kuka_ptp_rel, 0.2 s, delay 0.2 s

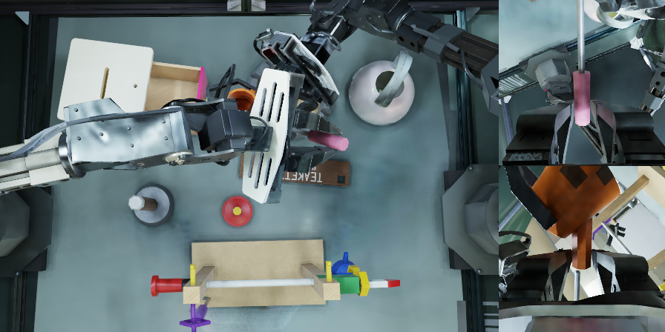R joints -48 28 5 81 98 8, 144 -42 219, -81 58 -5, -36 -57 -74, 21. L joints 12 12 -12 -5 39 -148, 99 -110 310, 9 -78 -62, 92 -16 35, 15. Camera 2 -8 858, 12 0 -99, -1 -100 0

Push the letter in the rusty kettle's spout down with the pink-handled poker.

R: PTP_REL {A1 -0.09, A2 0.07, A3 -0.03, A4 -0.05, A5 0.09, A6 -0.02}
R: GRIP(0.0)
L: GRIP(0.0)
